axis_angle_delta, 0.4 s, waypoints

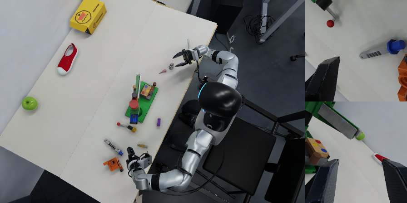R 268 -198 145, 55 83 13, 66 -52 54, 40. L 250 335 111, 55 -32 -77, -42 69 -58, 62. Camera 156 274 1159, 11 -21 -97, -88 -47 0

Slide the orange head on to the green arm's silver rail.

right position: -0.1 0.0 0.0; rotation: -0.28 0.90 0.33 0.2; gripper: 4.1
left position: -1.9 6.2 -3.4; rotation: 0.93 -0.28 -0.23 31.6; gripper: 6.3
